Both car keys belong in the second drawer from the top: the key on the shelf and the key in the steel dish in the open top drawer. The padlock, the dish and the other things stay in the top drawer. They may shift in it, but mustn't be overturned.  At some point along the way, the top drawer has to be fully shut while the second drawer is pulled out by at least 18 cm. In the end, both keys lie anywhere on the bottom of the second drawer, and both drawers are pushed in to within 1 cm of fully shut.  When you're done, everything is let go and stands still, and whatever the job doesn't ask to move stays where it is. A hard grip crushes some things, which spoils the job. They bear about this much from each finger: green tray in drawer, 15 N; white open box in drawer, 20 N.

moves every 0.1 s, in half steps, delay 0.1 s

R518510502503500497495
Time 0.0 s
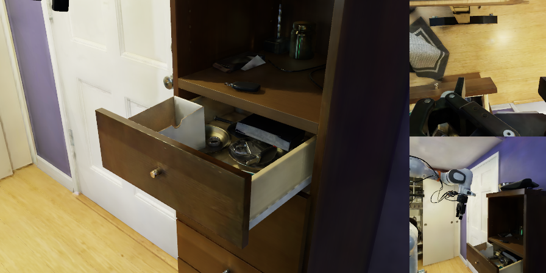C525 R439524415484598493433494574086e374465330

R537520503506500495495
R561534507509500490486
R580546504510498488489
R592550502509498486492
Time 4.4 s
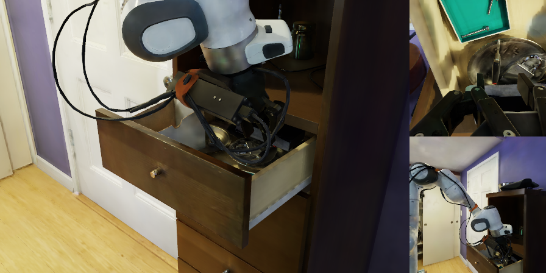C525 R523581425530591530429500571044e416461365

hold
hold
hold
hold
R504518508500498500487
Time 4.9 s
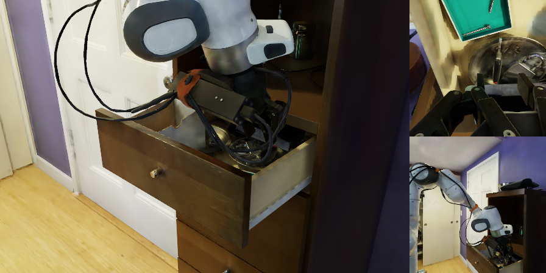C525 R523581425530591530429500571044e417462366

R510536516500498500487
R515550519499498502489
R519558521
R519552521
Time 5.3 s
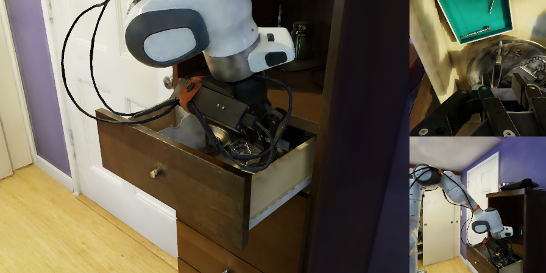C525 R524585426529591530429500570030e419463368

R520542517
R519534514
R516528509
R513518506
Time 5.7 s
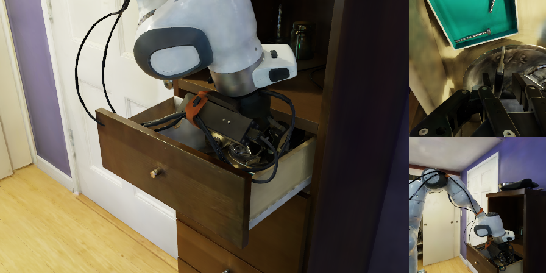C525 R526592429529591530428500570030e423466374

R510510503
R506502500500500500470
R504498499503500499470
R503498499502500501473
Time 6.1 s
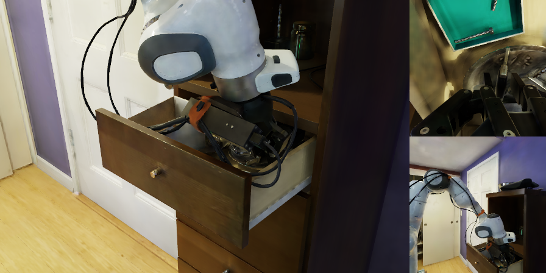C525 R527593429529591529428500570023e425467376

R501498498500500500482
R501500498500500500488
R498500499500500500488
R498500499500500500488
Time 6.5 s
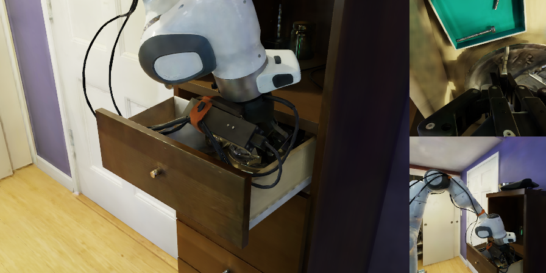C525 R527593429529591530429500570012e426467375

hold
hold
hold
hold
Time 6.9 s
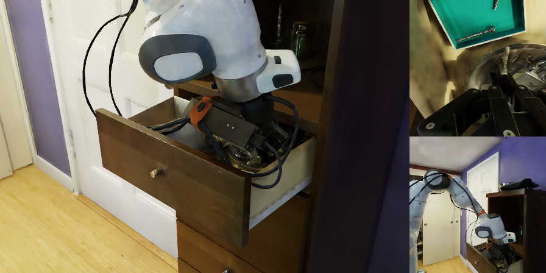C525 R527593429529591530429500570012e426467375

R488474490
R479448481
R462416461502506501490
R440392445503510503490
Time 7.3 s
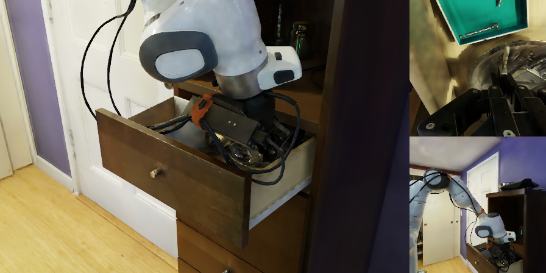C525 R528591428531591529428502570012e424466373

R414380433505512506490
R399374426508512509490
R403380436508512509490
R413388443508514509490
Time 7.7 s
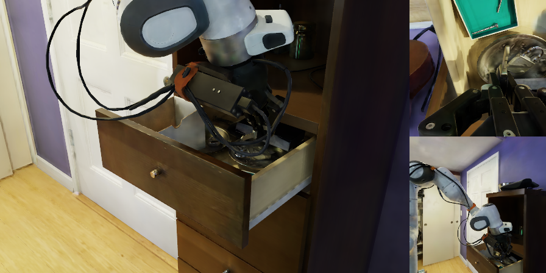C525 R521572419533590528432502573012e410460358

R444406470504514508490
R472422495503512505490
R504448526501512504490
R531468549499510504490
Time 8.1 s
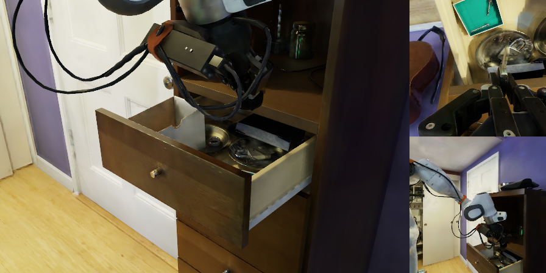C525 R516559417534589529436499576012e400458349

R545482556496510505490
R560492563496510505490
R569498568494510505490
R573500569494510505490
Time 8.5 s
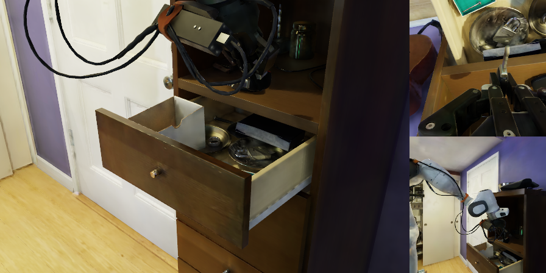C525 R521555425536589529438499578012e403458352

R571510568494508505490
R566518563494508505490
R557524553494506505490
R543530543496506505490
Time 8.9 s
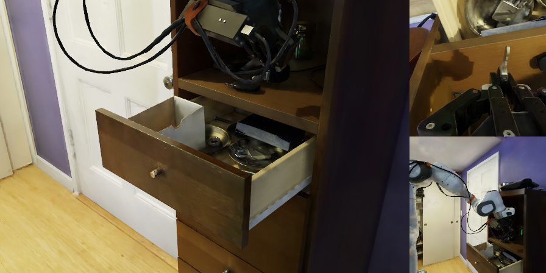C525 R531555434537589528440500580012e412460361

R532532533496504505490
R523530526499504504490
R518524522
R516520522
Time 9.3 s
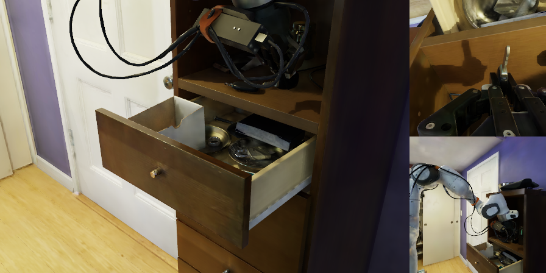C525 R535560438536590526440501580012e418462366

R513514519
R511514518
R509516518
R507518517
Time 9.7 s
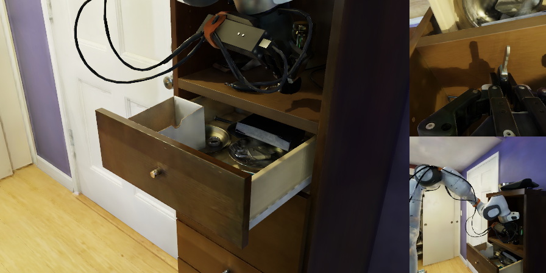C525 R537563439536590525440502580012e420463368

R505514516
R506510514
R505504512
R505502512
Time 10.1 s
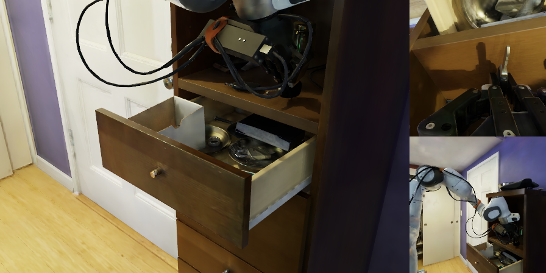C525 R537564439536590525440502580012e421463369

R503500511
R503500511
R501502511
R501502509
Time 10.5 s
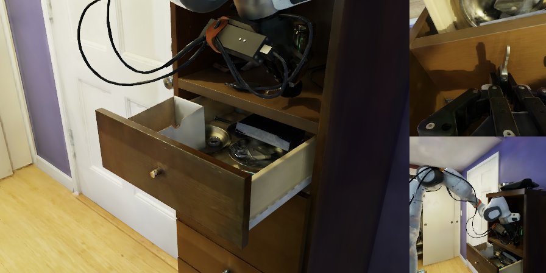C525 R537564440536590526441501581012e421463369

R501502504
hold
hold
R499500496
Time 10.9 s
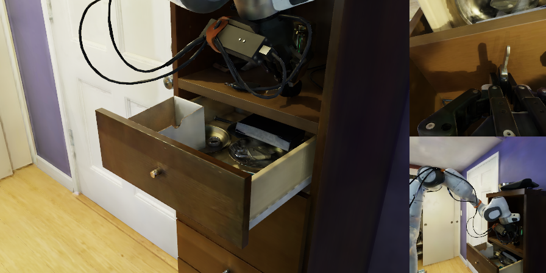C525 R537565441536590526442500581012e421464370

hold
hold
hold
hold
R498500499497500501518
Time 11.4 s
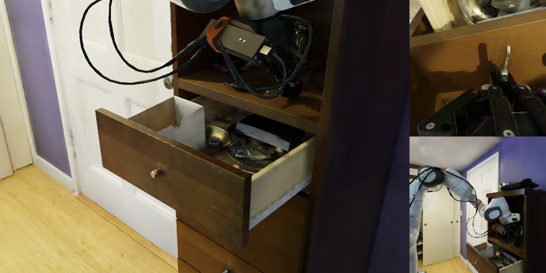C525 R538565441536590526442500581012e421464370

R499500497497500501518
R499500497497500501518
R499500497497500501510
hold
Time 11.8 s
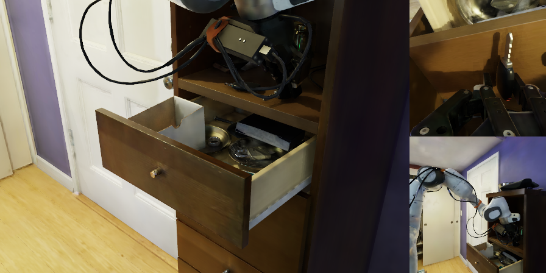C525 R537564441536590526442500581029e421464370

hold
hold
hold
hold
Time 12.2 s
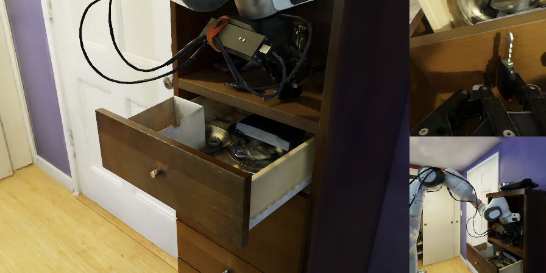C525 R537564441535590525442500581030e421464370

hold
hold
hold
R488474490
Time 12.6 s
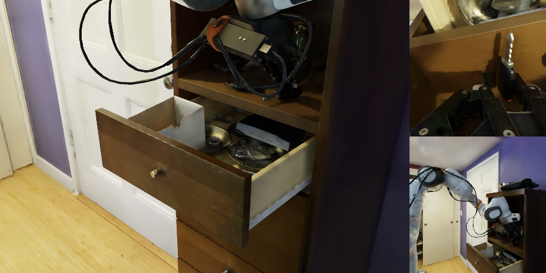C525 R537564441535590525442500581030e421464370

R477450480
R458440462
R440438443
R433450439
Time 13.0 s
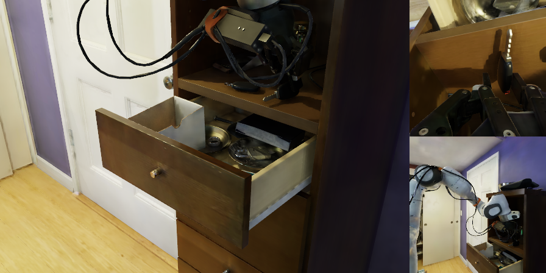C525 R536559439535590524442501581030e419462367

R419470432501498503500
R411486430500496506500
R405494428500496508500
R400502431498494512500
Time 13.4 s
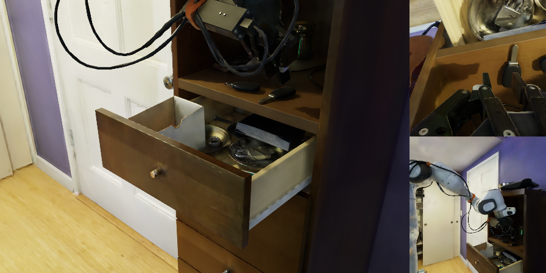C525 R528554430534591524442500582030e410459359

R395506435498492514500
R394508437497488516500
R420506454499490510500
R420506456499490510500
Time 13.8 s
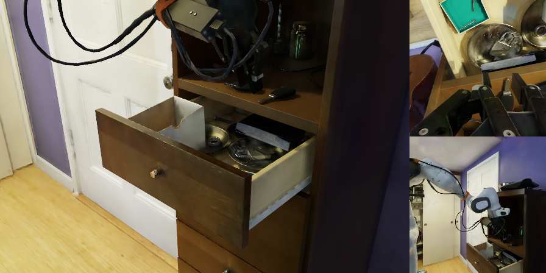C525 R515556422525594522441497581030e402458351

R416510455498490512500
R406514452497488516500
R427508460499490510500
R425506460501490511500
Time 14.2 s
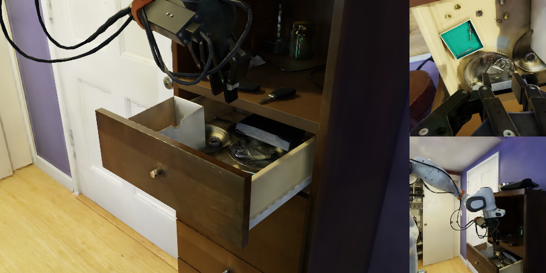C525 R505558416517596520440494579030e396458346

R420508456500490513500
R409512450499488516500
R428508461501490511500
R427508460501490511500
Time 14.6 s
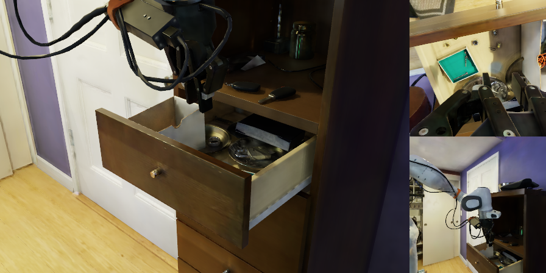C525 R494559410508598518438491578030e391459341

R421510458500490513500
R410514453500490515500
R432508464501492509500
R439526466502492507500
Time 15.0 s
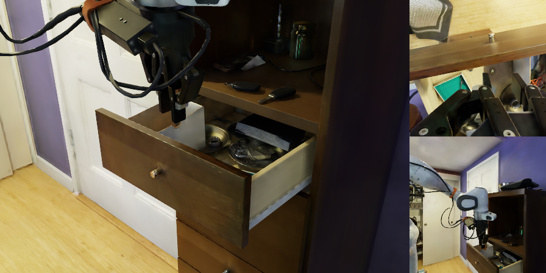C525 R483561404499599516437487576030e386460336

R443544467502492507500
R448552467502492507500
R462570475503494503500
R478580485504494499500
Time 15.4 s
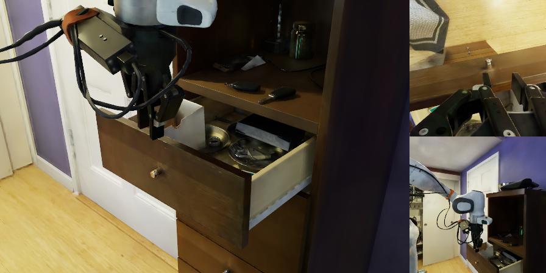C525 R476567400494599514436485576030e384461334

R491568495506496495500
R515552517506496494500
R538532539509496492500
R556518562516496490500
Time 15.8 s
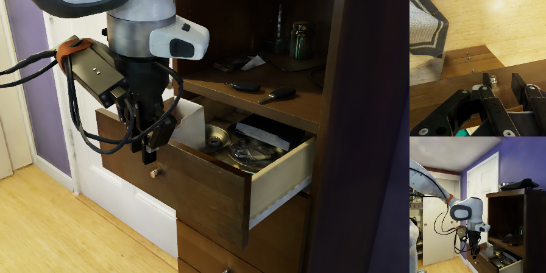C525 R474576399494599514436485575030e385461335

R568510578521496488500
R570506579523496488500
R580504586526496485500
R583502589526496483500
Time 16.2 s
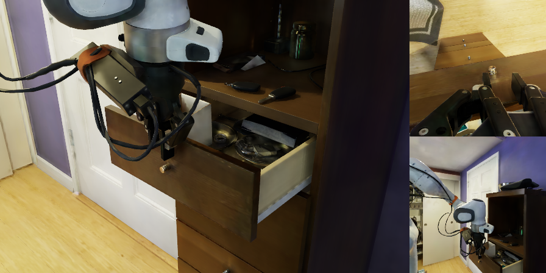C525 R481577407497598522434482573030e392459339

R582502587526496483500
R583500589526496483500
R586500588527498481500
R587498584525498481500
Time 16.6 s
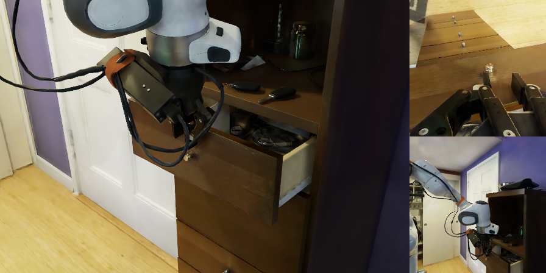C525 R490577418502594534432477569030e400458345

R584500579522498482500
R577500568517498485500
R570500558513500485500
R561500546511500487500
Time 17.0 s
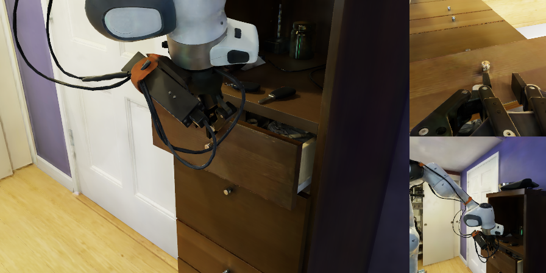C525 R500577429506589544430472566030e407459353

R553500538506500487500
R547500530504502489500
R542500526503502490500
R539500523503502490500
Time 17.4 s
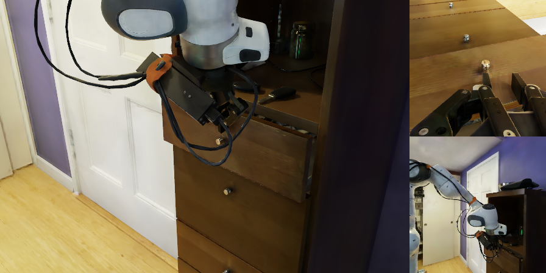C525 R503577434507589546429472565030e410459358

R536500518502502492500
R534500517502502492500
R534500517502502492500
R533500517502502492500
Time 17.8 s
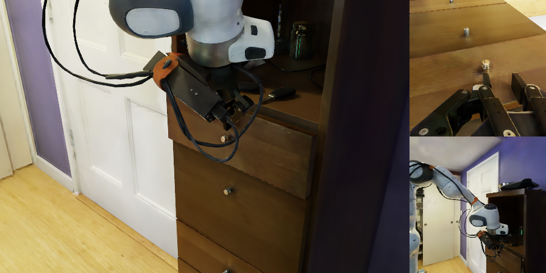C525 R506577436508588546429473565030e412460361

R529500513502502494500
R525500508504502495500
R522500505504502495500
R518500503504502495500
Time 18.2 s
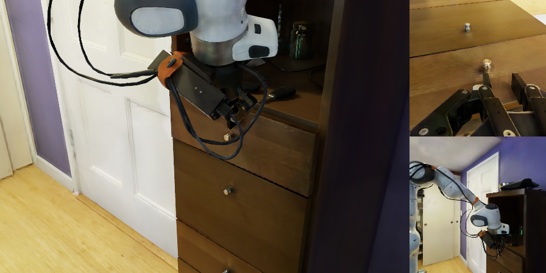C525 R507577437509589546429474565030e413460362

R518500503504502495500
R516500501
R515500500
R513500500
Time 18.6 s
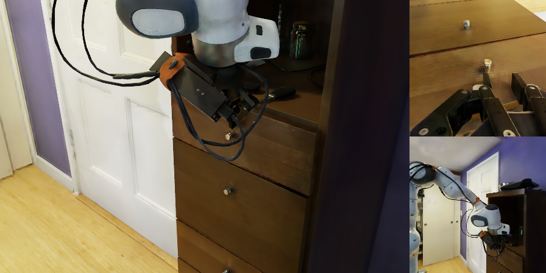C525 R508578438509588547428473564030e413460363

R511500499
R511500499
R500502487
R489504476
R478530464
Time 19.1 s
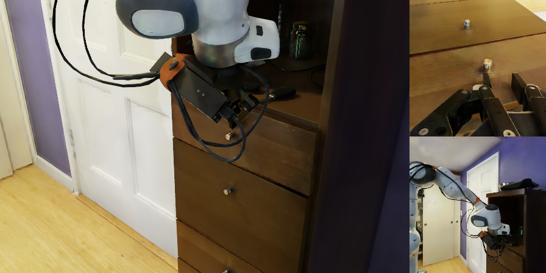C525 R508578438510588547428473564030e413460363

R462554454504502499500
R459554458
R463570463505500504500
R472580475505500504500
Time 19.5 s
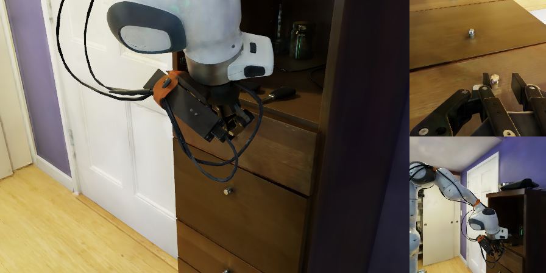C525 R506583434511586549429472565030e414461364

R479594481507500504500
R483582482
R484588484503498505500
R486588491505498506500
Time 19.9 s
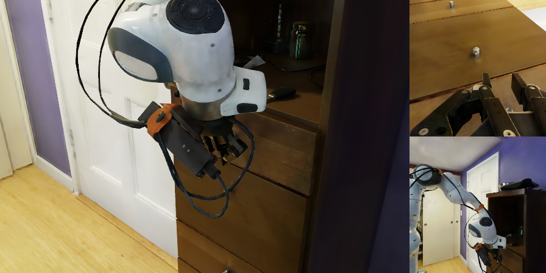C525 R504596431510585552430469564030e418463371

R489592496508498507500
R490576497506498506500
R499578504506498506500
R506582514506498506500
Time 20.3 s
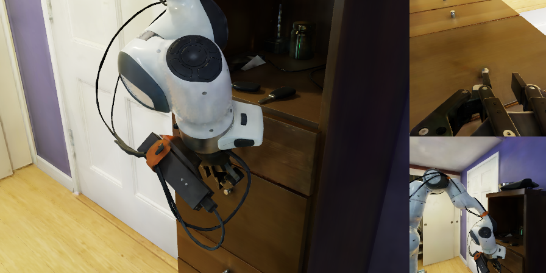C525 R503607430509583555431466564030e423467378

R504564514505500506500
R509556518
R514546523
R515528526
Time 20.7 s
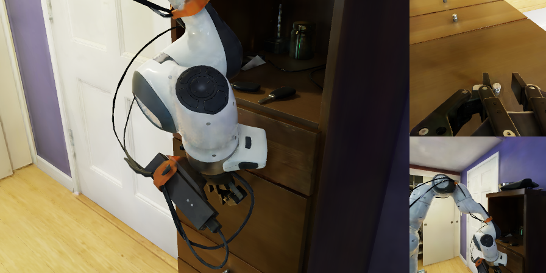C525 R505616432509583555431465564030e429472385

R513516525
R506508514
R498504508505500504500
R491502501505500506470
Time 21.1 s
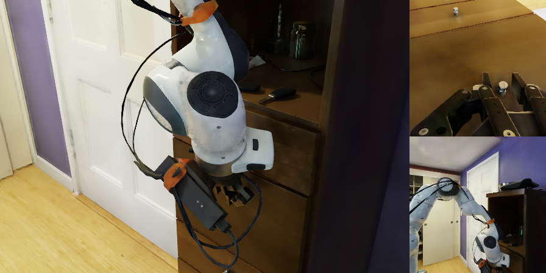C525 R508619436509583555430465563030e431475389

R488500498505500506470
R486500498505500506473
R487498496503500505482
R488500490501502503488
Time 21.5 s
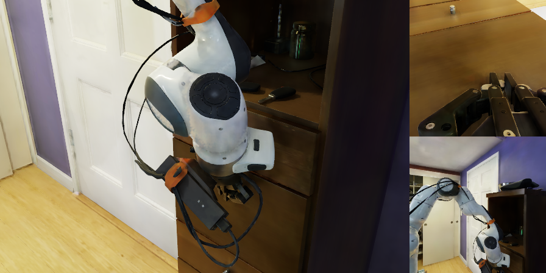C525 R508619437508582556430464562012e432476389

R490500491501502503488
R490500491501502503488
R490500491
R490500491
R490500491
R490500491
R476500476
R462500461
R442500438
R421500417
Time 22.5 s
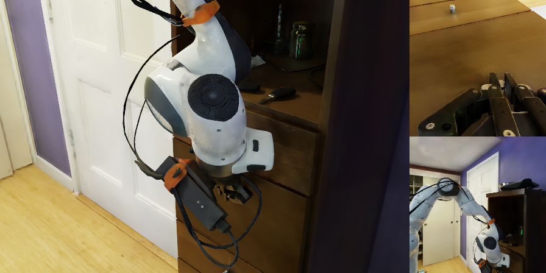C525 R508619437509582557431464562012e431475389

R410500407
R401500395
R398500392
R398500392
